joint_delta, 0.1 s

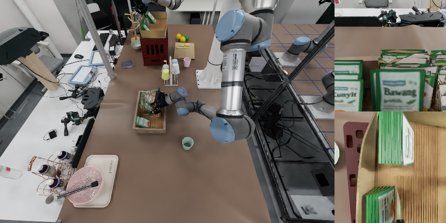R joints 78 -35 81 -152 136 87, 637 -414 411, -33 0 -94, -94 0 33, 1. L joints -31 -90 -98 -143 -62 -67, 541 438 86, 79 2 -62, 1 -100 -1, 79. Camera 382 1113 1013, 2 -57 -82, -100 -3 -1

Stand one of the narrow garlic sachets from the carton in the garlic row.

R497497498505501503499 L497494508496498502499
